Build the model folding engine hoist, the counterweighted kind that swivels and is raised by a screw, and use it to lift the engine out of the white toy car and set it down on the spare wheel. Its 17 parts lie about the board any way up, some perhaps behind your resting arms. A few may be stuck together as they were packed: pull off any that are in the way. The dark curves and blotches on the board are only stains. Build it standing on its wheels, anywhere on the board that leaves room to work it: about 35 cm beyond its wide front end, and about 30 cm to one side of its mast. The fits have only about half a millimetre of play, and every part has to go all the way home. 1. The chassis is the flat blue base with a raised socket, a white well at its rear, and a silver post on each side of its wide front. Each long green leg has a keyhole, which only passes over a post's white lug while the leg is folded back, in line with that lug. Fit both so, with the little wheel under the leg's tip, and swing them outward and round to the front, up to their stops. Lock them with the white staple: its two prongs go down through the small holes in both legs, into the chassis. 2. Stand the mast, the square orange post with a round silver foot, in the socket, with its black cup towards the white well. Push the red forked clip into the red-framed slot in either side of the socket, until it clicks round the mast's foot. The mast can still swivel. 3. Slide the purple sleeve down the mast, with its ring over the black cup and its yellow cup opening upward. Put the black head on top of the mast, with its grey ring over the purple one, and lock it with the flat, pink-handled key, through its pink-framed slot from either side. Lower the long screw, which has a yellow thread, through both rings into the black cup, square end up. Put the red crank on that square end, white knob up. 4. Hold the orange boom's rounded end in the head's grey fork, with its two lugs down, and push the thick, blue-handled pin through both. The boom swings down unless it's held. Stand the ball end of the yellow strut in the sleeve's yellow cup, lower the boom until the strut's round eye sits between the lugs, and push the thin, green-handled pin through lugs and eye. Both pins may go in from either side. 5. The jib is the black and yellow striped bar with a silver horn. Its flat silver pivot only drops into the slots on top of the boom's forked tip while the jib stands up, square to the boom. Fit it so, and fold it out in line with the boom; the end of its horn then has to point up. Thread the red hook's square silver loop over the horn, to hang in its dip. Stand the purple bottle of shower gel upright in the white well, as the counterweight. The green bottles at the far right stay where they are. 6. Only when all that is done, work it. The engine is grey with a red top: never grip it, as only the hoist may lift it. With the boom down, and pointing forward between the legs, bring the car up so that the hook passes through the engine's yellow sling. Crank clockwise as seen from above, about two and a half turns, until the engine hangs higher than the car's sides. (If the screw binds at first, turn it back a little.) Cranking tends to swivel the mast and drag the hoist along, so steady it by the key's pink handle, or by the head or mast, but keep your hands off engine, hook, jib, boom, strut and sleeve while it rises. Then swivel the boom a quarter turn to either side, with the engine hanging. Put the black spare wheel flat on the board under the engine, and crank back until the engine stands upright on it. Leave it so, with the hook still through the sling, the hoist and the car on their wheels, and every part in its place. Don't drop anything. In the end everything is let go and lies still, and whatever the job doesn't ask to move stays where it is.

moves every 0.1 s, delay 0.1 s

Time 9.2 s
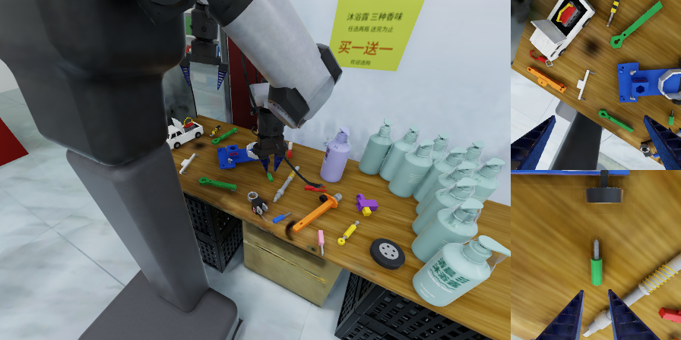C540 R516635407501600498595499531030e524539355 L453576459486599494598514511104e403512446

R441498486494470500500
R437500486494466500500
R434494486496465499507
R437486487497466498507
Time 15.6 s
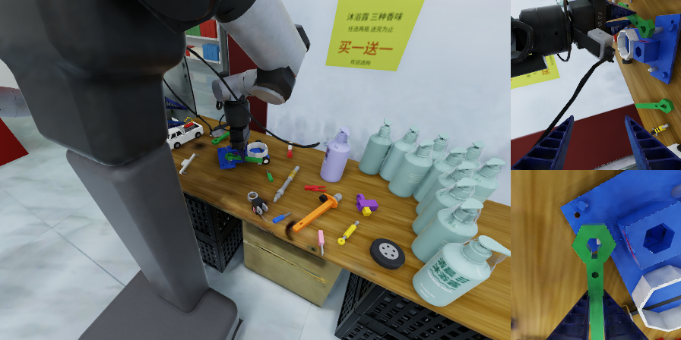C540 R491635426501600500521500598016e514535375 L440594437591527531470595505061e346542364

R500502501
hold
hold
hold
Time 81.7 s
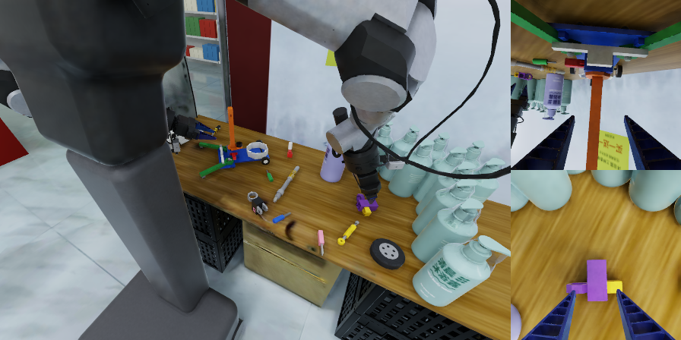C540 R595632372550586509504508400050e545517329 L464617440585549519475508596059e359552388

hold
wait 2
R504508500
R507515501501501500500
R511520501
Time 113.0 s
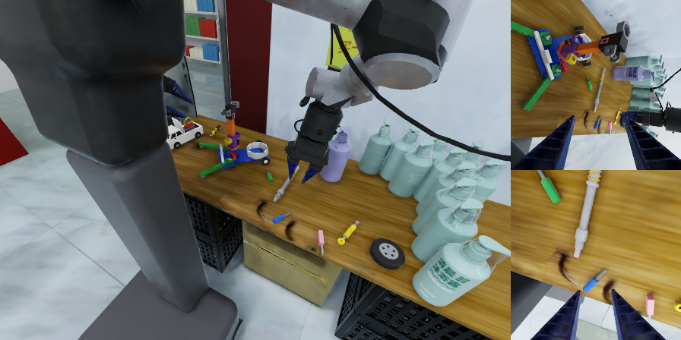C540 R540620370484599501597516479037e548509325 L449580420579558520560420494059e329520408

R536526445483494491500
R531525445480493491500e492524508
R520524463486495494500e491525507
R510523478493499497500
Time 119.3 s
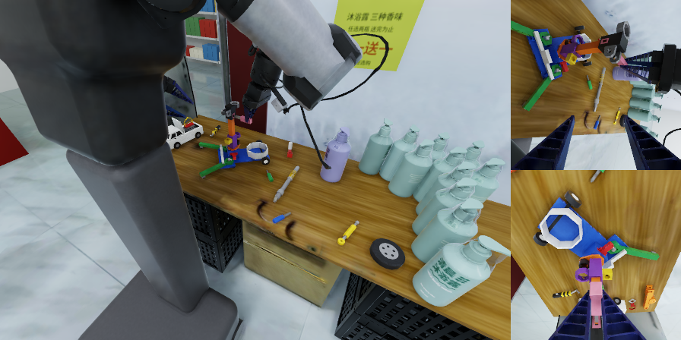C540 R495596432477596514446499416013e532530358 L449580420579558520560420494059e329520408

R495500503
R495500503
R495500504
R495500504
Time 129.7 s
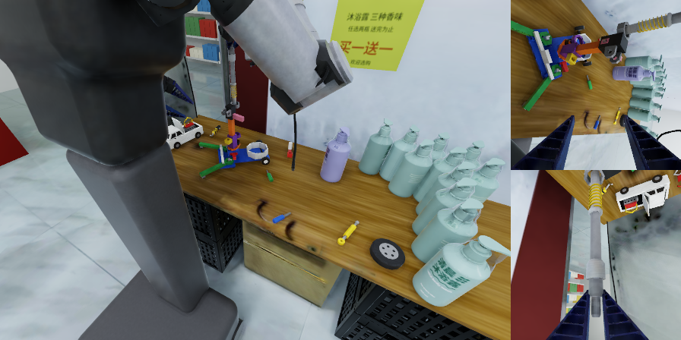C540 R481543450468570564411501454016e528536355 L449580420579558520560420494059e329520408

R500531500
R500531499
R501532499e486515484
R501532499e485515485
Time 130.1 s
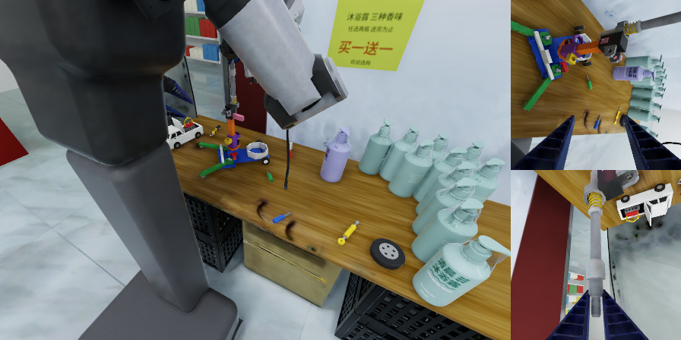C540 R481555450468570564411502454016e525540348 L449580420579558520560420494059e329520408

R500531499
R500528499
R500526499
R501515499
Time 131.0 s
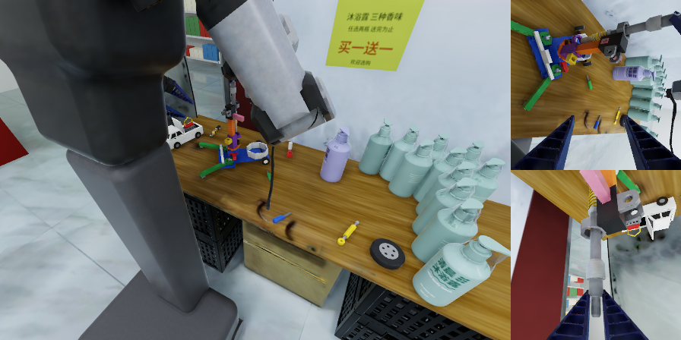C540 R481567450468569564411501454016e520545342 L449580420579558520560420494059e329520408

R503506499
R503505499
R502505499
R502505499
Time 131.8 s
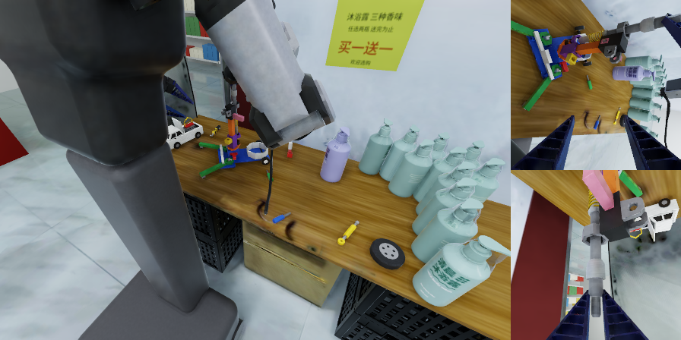C540 R482571450468569565411501454016e520545341 L449580420579558520560420494059e329520408

R501508499
R501508500
R500509500
R500508500
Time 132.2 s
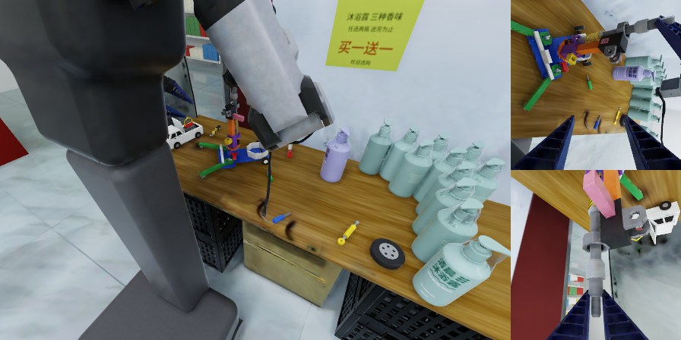C540 R482573450468569565411501454016e519546340 L449580420579558520560420494059e329520408

R500508499
R501508499
R500509499
R500509500
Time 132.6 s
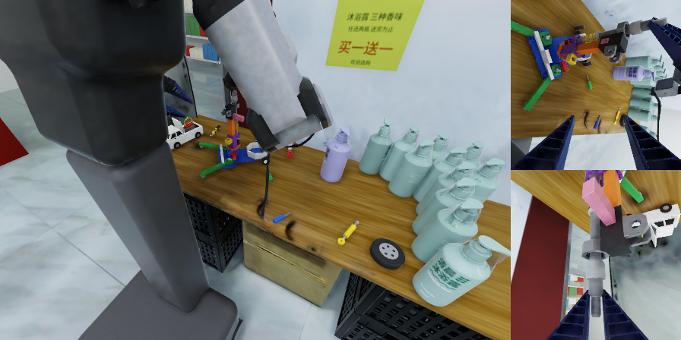C540 R482576450468569565411501454016e518546339 L449580420579558520560420494059e329520408

R500508500
R501508499
R501508499
R501508500
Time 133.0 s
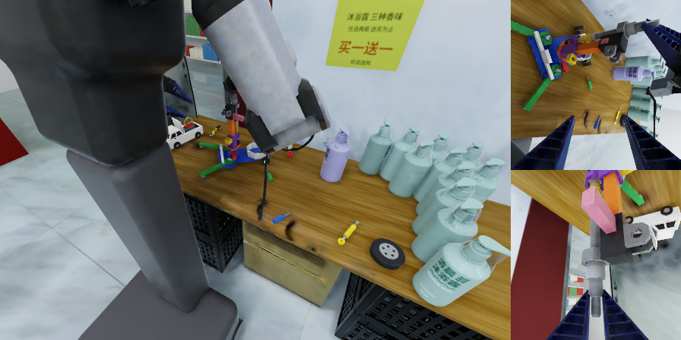C540 R482579450468569565411501454016e517547338 L449580420579558520560420494059e329520408

R500508500
R500508499e493504497
R500509499e493504497
R501508500
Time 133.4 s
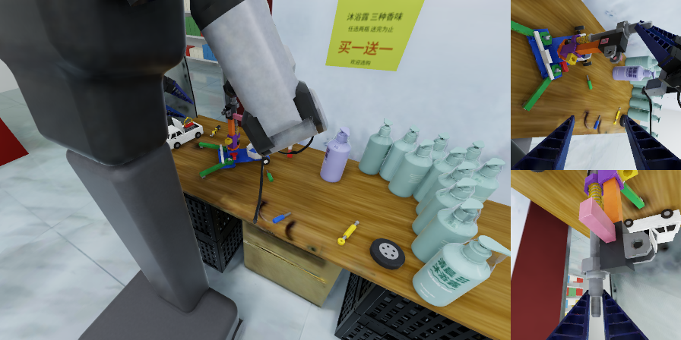C540 R481581450468569564411501454016e516548338 L449580420579558520560420494059e329520408

R501506500
R500500500
R500500500500500500490
hold
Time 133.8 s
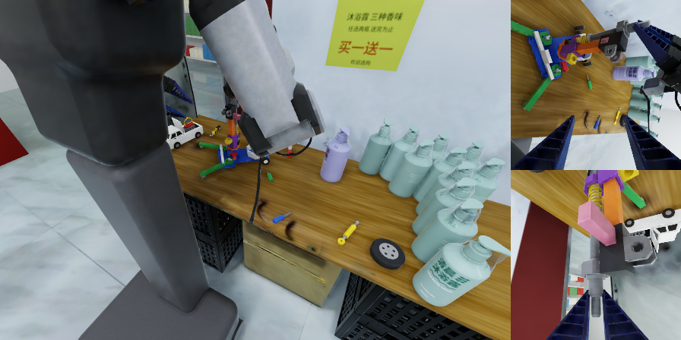C540 R481582450468569565411501454016e515548338 L449580420579558520560420494059e329520408

hold
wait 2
R501501500500500500514
R500501500500500500510
R500501500500500500507
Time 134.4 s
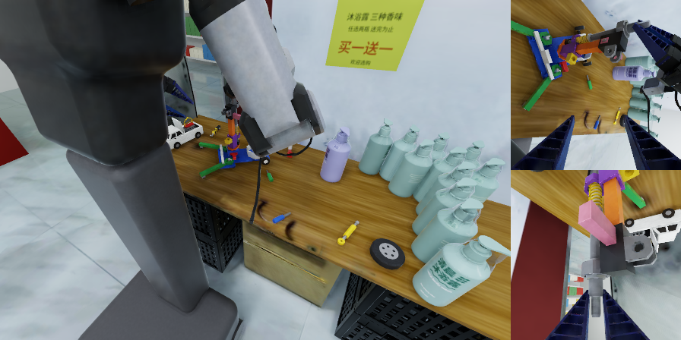C540 R481582450468569565411501454025e515548337 L449580420579558520560420494059e329520408

hold
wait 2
R504493492
R507485485
R511482484
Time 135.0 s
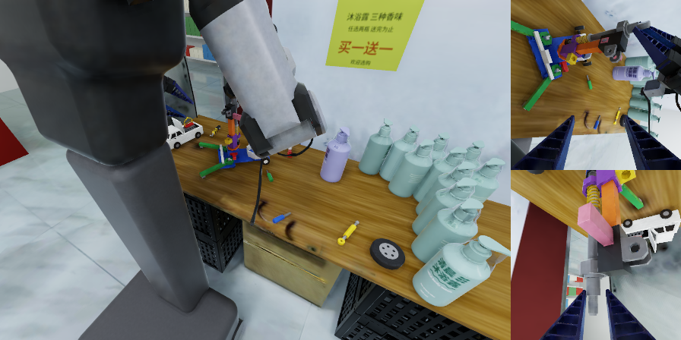C540 R483580447467569565411501454025e516548335 L449580420579558520560420494059e329520408

R511484485500501500500
R523504486497508502500
R534521488494513503500
R541539492492516504500
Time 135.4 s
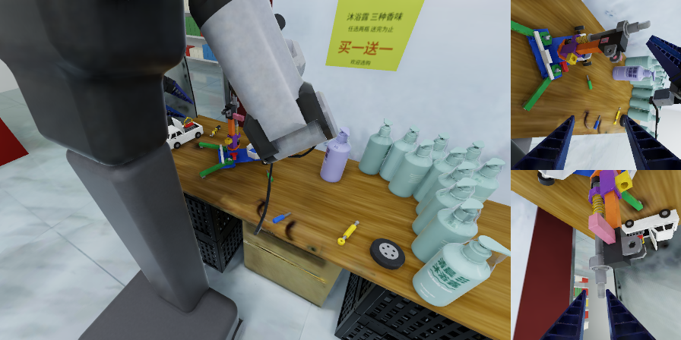C540 R491580442471571565407496463025e517547330 L449580420579558520560420494059e329520408

R543545497492516504500e483508495
R544549496493515503510e484508499
R546547497495513501510
R548547496496511499511
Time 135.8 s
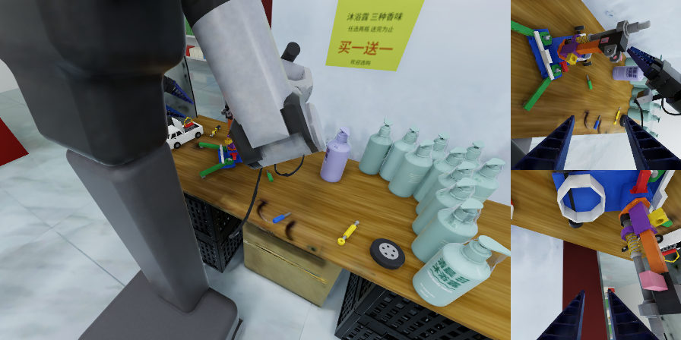C540 R511602440484576563402491485035e513549328 L449580420579558520560420494059e329520408

R548545496497509498506
R548544495496511496506
R548545494494513495500e492505516
R541544495492514496500e488506522
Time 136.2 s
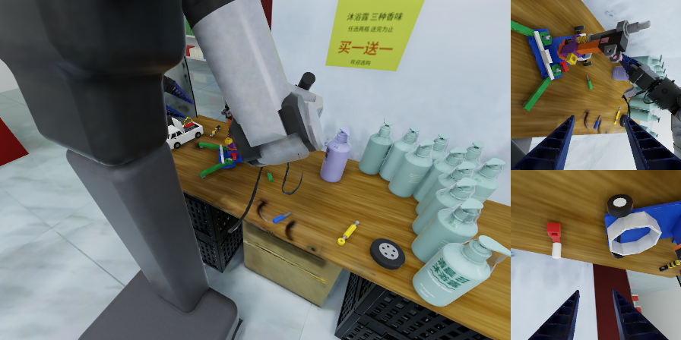C540 R528618439496580560400496499042e512549332 L449580420579558520560420494059e329520408

R538542497492514496500
R524533504495509497500
R513525508497505499500
R505512507
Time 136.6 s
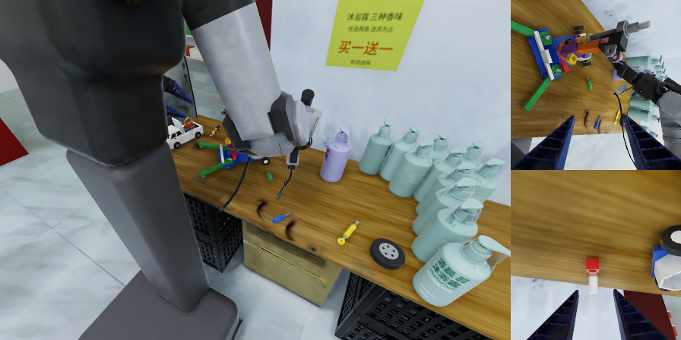C540 R539633439507585552401501513042e510551340 L449580420579558520560420494059e329520408

R502503503
hold
R501499501
R501499501
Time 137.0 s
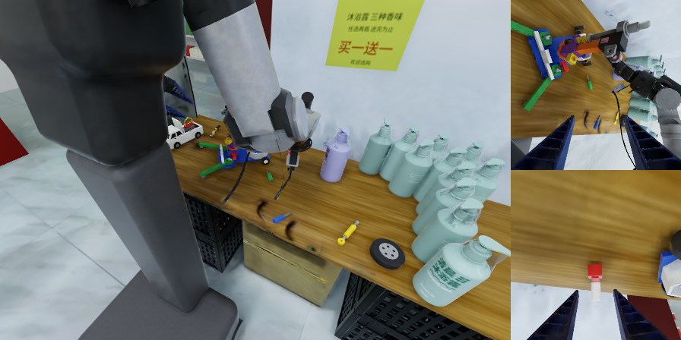C540 R539634440508585552401501514042e510550344 L449580420579558520560420494059e329520408

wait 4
R501506506501500500500
R503513512
R502520514
R501524515500500500500
R500520511
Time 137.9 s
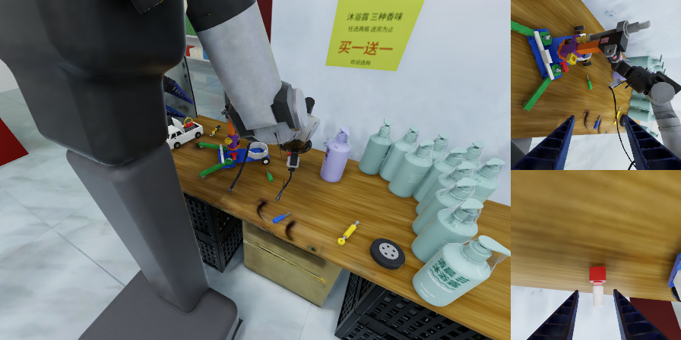C540 R540640446508584554401501514042e510548352 L449580420579558520560420494059e329520408

R501515506
R501508502500500500460
R500504500500500500460
R499502499500500501472
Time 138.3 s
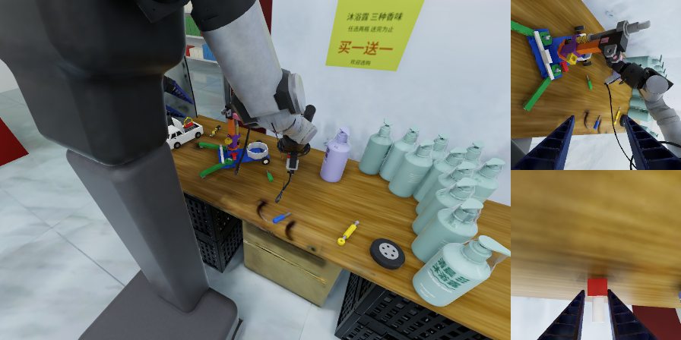C540 R541644448508584554401501514021e511546360 L449580420579558520560420494059e329520408

R499502499499500501480
R499502498499500500480
R499501498499500500480
R498501499
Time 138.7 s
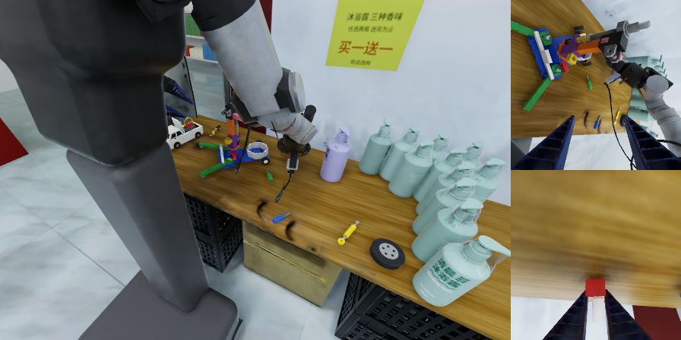C540 R541644448508584554401501514021e511545360 L449580420579558520560420494059e329520408

hold
hold
hold
R499492499
R499483499
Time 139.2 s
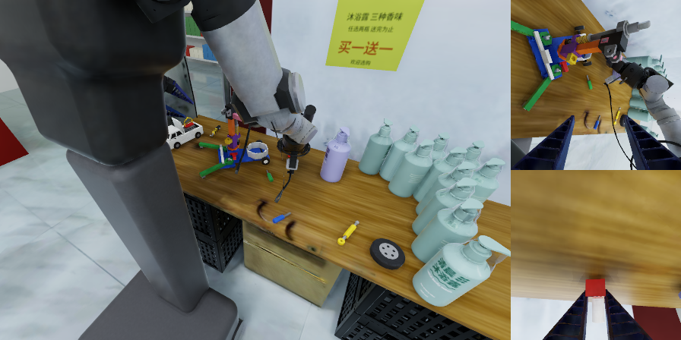C540 R540643447507585553401500514021e511546357 L449580420579558520560420494059e329520408

R495470501502496501490
R489462503504492503490
R480451502505488505490
R471443501505484507490
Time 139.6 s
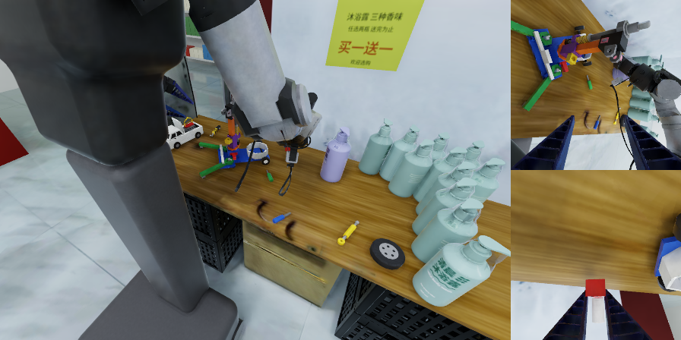C540 R534630446497583555400494504021e514547348 L449580420579558520560420494059e329520408

R467438502506482508490
R467438501506483508490
R467439501506485508490
R467439502506487507490
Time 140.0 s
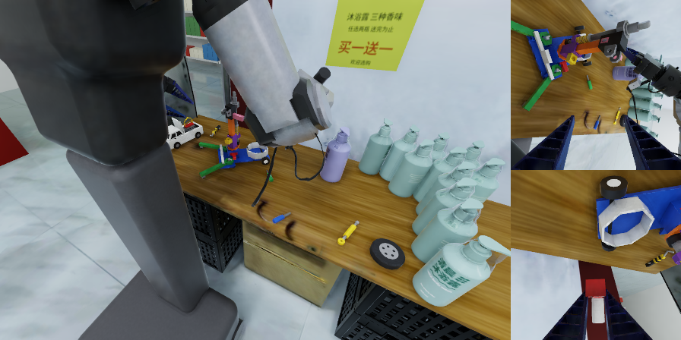C540 R517603446469576557405480476021e519546340 L449580420579558520560420494059e329520408

R466440502505494506490e498502493
R464441503505499505490e491506493
R457444505507497500490
R454448506508494494490
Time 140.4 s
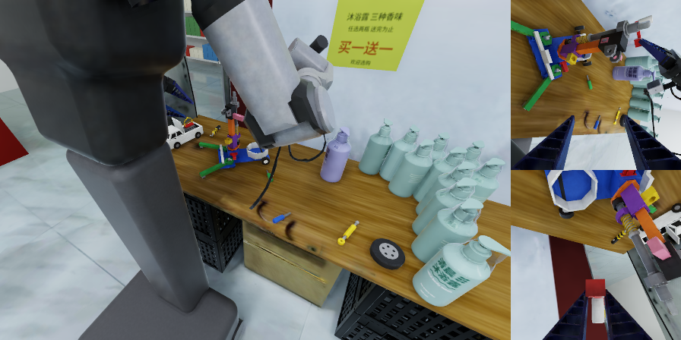C540 R504583447464572560407477472021e519546339 L449580420579558520560420494059e329520408

R448455506509488489490
R447461506510484486490
R459478506508487488490e491504514
R471495504506491492490e488505508
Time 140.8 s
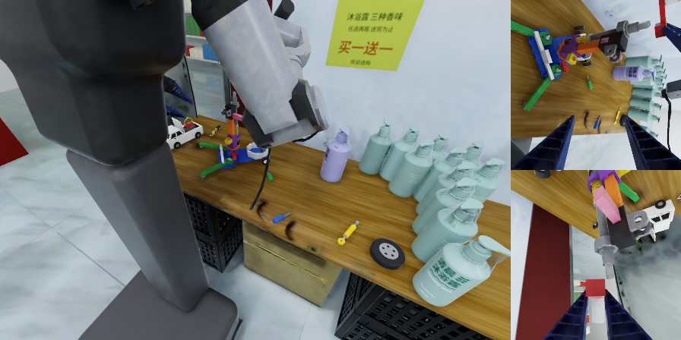C540 R485570449465571561412496454021e517547341 L449580420579558520560420494059e329520408

R486501502502496496490
R496499501
R500497501
R500497501
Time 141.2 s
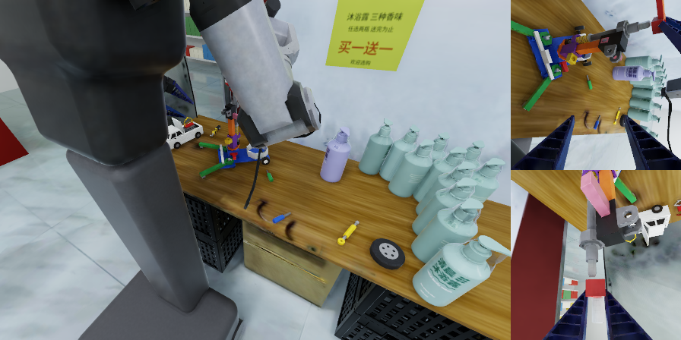C540 R481571449465571561413500450021e515548343 L449580420579558520560420494059e329520408

R500497501
R500497501
R500498501
hold
hold
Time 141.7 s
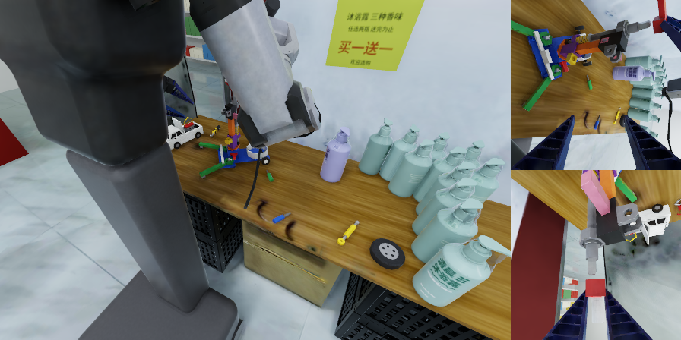C540 R481570449465571561413500450021e514548343 L449580420579558520560420494059e329520408

hold
R501499501501503501490
R502500502501506501490
R501501502501507501490
R500501502501507501490
R499502500501504501490
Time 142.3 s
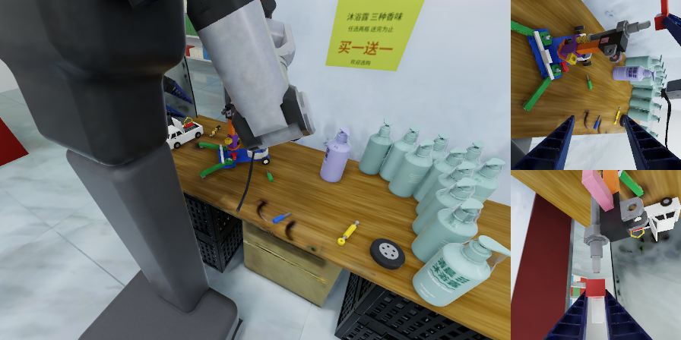C540 R482570450471569566409500459021e512549341 L449580420579558520560420494059e329520408

R499502499
R500503499
R500503500
R500504499
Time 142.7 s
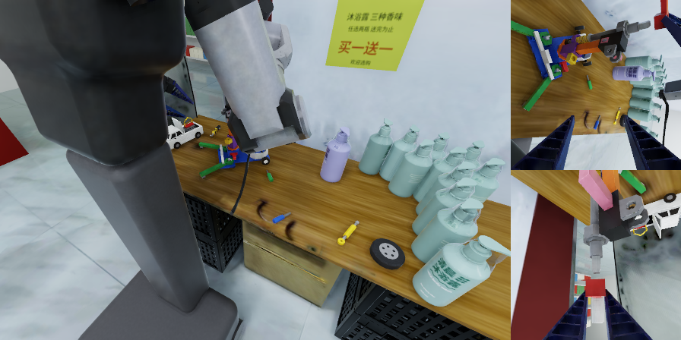C540 R482570450471569567408500460021e511550340 L449580420579558520560420494059e329520408

R500504499
R500504499
R500504500
R500507500e504498498
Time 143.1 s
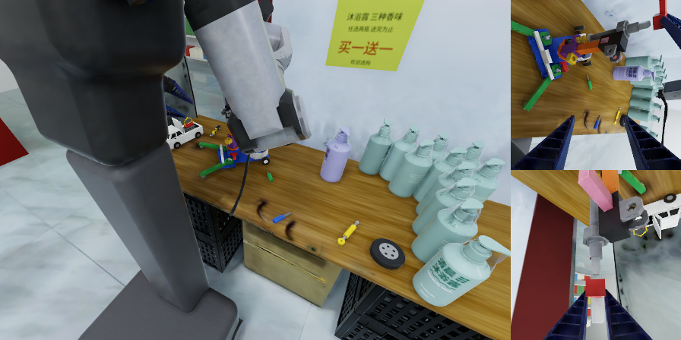C540 R482571450471568567408500460021e511550340 L449580420579558520560420494059e329520408

R500509499e504499497
R501510498
R501509499
R501509499
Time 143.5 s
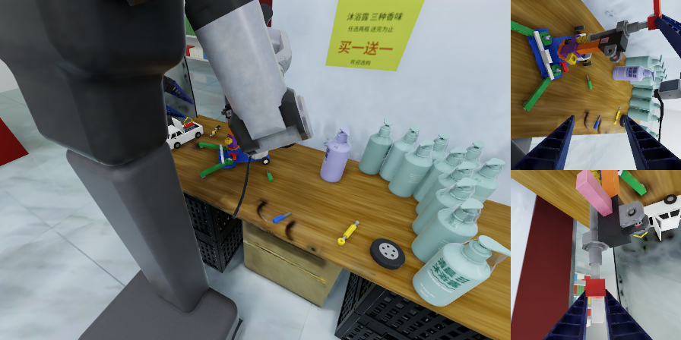C540 R482573450471568567408500460021e511550339 L449580420579558520560420494059e329520408

R500510499
R500510498
R500509499
R501509499
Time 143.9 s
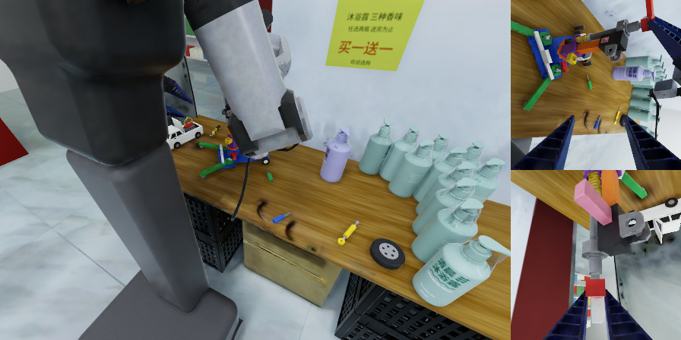C540 R482576450471569567408500460021e511550338 L449580420579558520560420494059e329520408

R500506499
R500504499
R500502499
R500502499
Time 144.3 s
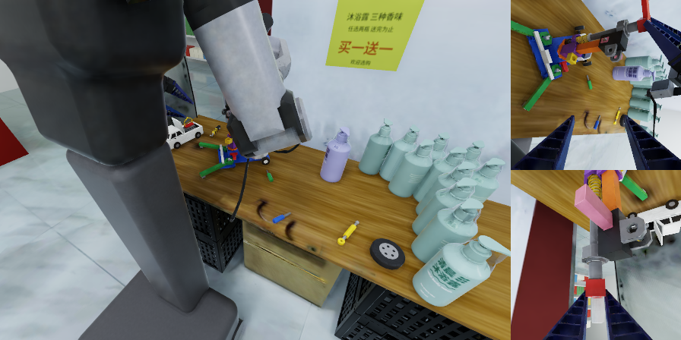C540 R482577450471569567408500460021e510550338 L449580420579558520560420494059e329521408

R500502499
R500502499
R500502499
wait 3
R500501500499500500514 L496508507497495502500
R500501500499500500510 L492517514493489504500
R504493492500500500508 L486530524488480508500
R507483486 L482539530484474510500
R510480484 L478543535484471513500
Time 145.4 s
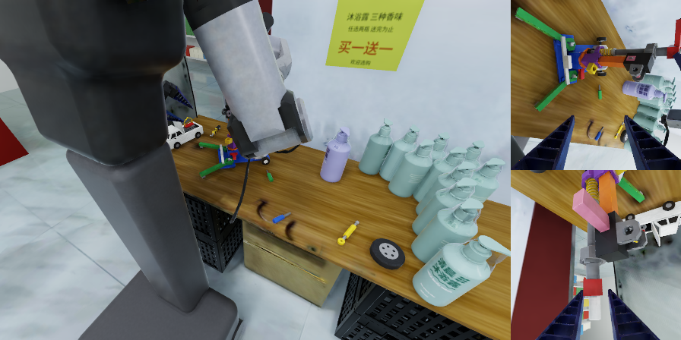C540 R483575447470569566408499460030e512550336 L443591428566569528565428523059e332527406

R508481485 L476545538485470515500
R510481500502499509530 L475543540490472517491e532536495
R513480514504497518530 L471543541494474521491e540536498
R519487522504499517517 L466536526500480527486
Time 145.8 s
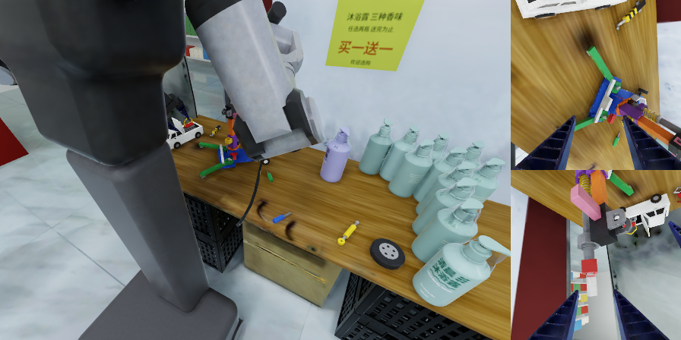C540 R486567447457561567411486456058e515548335 L429612445525589538564456563050e347541404

R515493521502500515500 L464529515505486532490
R507498512501500508500 L466528484498484530495
R505499506e496502505 L467529464493479527500
R501498502 L469530456491479523500e542521475
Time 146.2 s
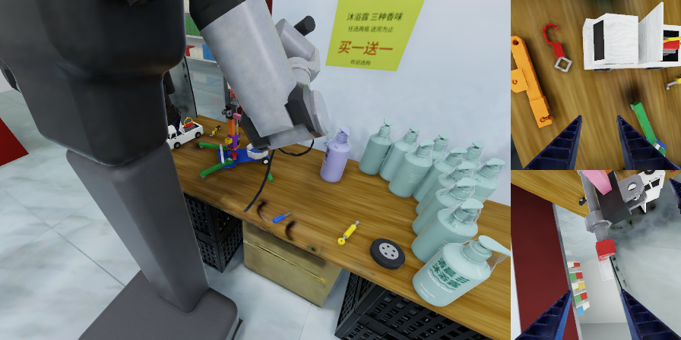C540 R488566451451555568413478455059e517547338 L415623439481592535559482578043e362550402

R501498501 L469530459491480520500e535515475
L474528473494486513500
L480524489497493507500
L490513497499497502500
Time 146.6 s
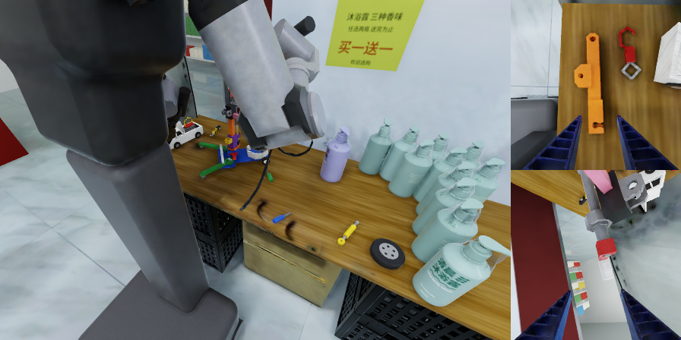C540 R488566451451555568413478456059e516548338 L405634428458588522545499589043e373555396

L497504498
hold
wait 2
L499509502
L497517504
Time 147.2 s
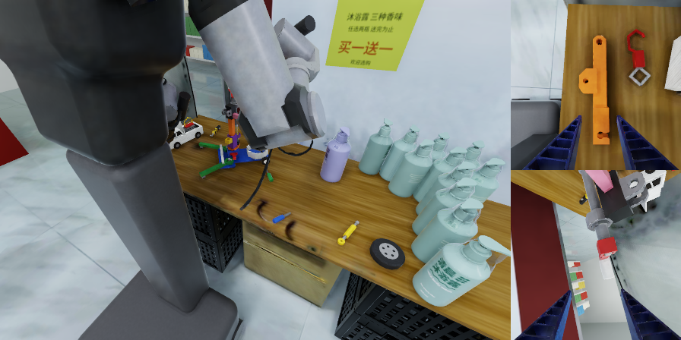C540 R489565451451555568413478456059e516548338 L404637428458588521544500590043e373555396

L491522505
L489523506
L490518505
L491513504
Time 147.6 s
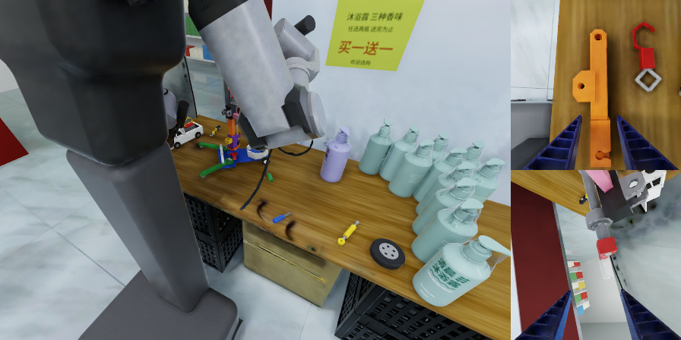C540 R489565451451555568413478456059e516548339 L401644430458588521544500590043e373555396

L496507503500500501460
L498502501500500501460e501499506
L500500501500500500472
L500500500500501500479
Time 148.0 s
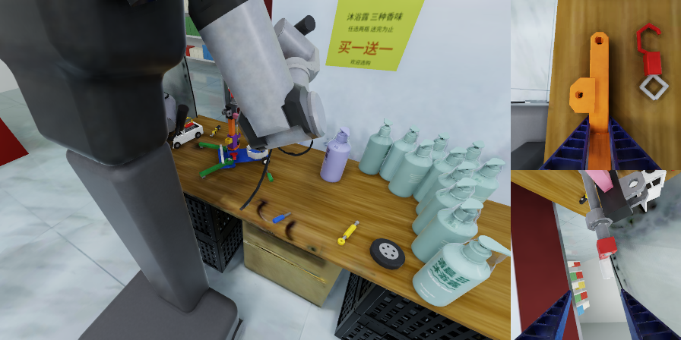C540 R489565451451555568413478456059e516548339 L400646430457588521544500590022e374555397

L500500500500500501479
L500500501500500500479
hold
hold
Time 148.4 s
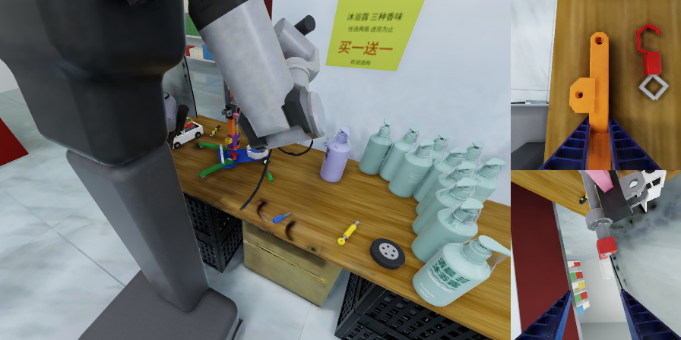C540 R489565451451555568413478456059e516548339 L400646431457588521544500590022e373555397

hold
hold
R501499500498495499500 L500490499
R501498500496489498500 L501481499
R506494504493484497500 L512472497494505492490
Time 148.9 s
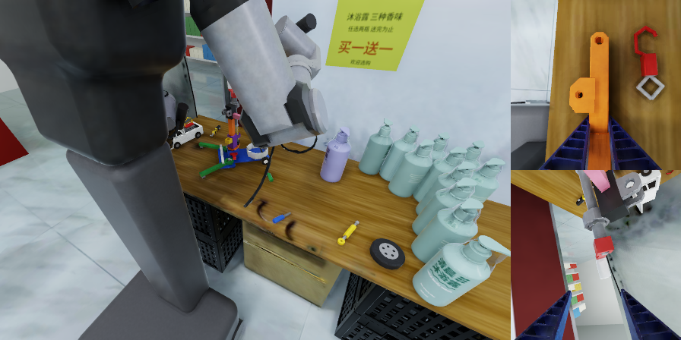C540 R488564451445559559418477447059e521543346 L401641430460589519545501589022e369553398

R508491507491480496500 L523466495489510484490
R508491507493483496500 L532459496486513477490
R505496504495488498500 L539457493482516473490
R502501500497494499500 L542455494485516471490
